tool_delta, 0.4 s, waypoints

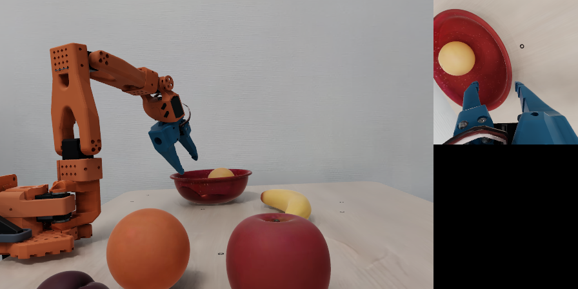R -64 57 690, 22 91 34, -49 41 -77, 43. Camera 138, 0 3 100, 100 5 0

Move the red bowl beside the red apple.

R500498537501500499499
